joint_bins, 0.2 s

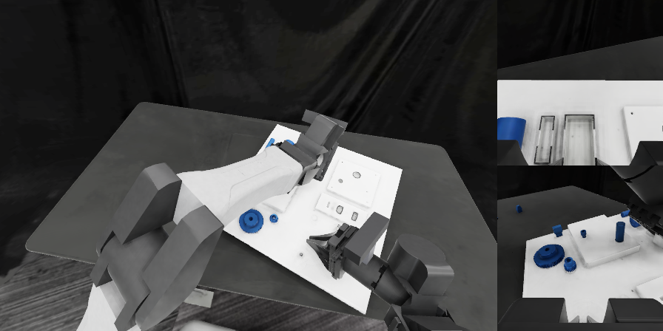R joints 8 84 22 35 -40 -19, 317 -109 58, 59 72 -36, 78 -63 1, 7. L joints -36 134 110 -12 -9 -11, 517 -97 84, 74 -33 -59, -36 -93 6, 35. Camera 128 34 548, 61 6 -79, 17 -98 5

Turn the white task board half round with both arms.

102 150 163 71 96 74 0 126 144 158 107 105 106 0
